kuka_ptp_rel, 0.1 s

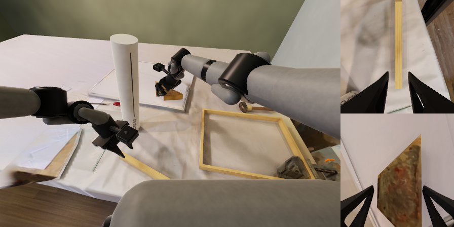R joints -62 -17 -39 -27 16 44 -33, 663 85 59, 31 39 -87, 78 -62 0, 89. L joints -93 75 -111 -109 13 -19 -55, 295 201 80, -20 -37 -91, -87 49 -1, 35. Torso joints 680. Base. Camera 62 58 495, 70 -1 -71, 0 -100 1

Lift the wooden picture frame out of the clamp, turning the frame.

R: PTP_REL {A1 0.04, A2 -0.03, A3 1.22, A4 0.00, A5 -1.19, A6 0.00, A7 0.00}
R: GRIP(89.7)
L: GRIP(36.4)
